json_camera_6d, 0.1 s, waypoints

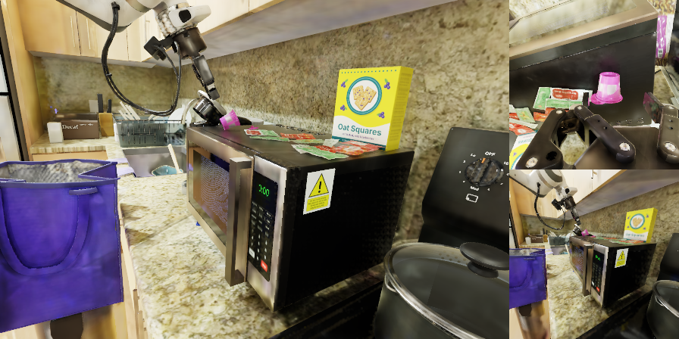R -109 -196 701, 39 85 36, -24 -29 93, 73. Camera 391, 7 -96 -28
{"arm": {"position": [-0.109, -0.196, 0.701], "rotation": [-0.890, 0.447, -0.088, -0.235, -0.287, 0.929], "gripper": 0.073}}

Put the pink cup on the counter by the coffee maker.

{"arm": {"position": [-0.099, -0.193, 0.701], "rotation": [-0.896, 0.436, -0.086, -0.231, -0.291, 0.929], "gripper": 0.072}}
